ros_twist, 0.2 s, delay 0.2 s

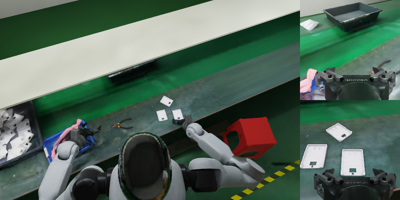R 481 -264 20, 66 10 -74, 16 -99 0, 102. L 410 342 151, 76 -22 -61, -26 -96 2, 102. Camera -89 -10 1281, 51 -3 -86, -6 -100 0

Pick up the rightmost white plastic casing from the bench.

right_twist: {linear: {x: 0.009, y: 0.008, z: -0.015}, angular: {x: 0.00, y: 0.00, z: 0.00}}
right_gripper: {position: 0.102}
left_twist: {linear: {x: 0.000, y: 0.000, z: 0.000}, angular: {x: 0.00, y: 0.00, z: 0.00}}
left_gripper: {position: 0.102}
